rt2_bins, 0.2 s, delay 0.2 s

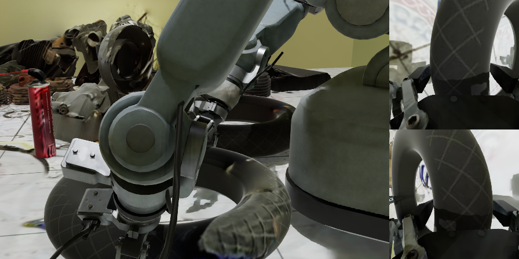R 220 271 81, 6 66 -75, 24 -74 -63, 92. L 122 576 75, 40 -41 -82, 24 -81 53, 95. Camera -277 1074 475, 49 -82 -31, -86 -51 0

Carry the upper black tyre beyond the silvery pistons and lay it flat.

0 128 128 122 128 128 128 78 128 128 122 128 128 128 78
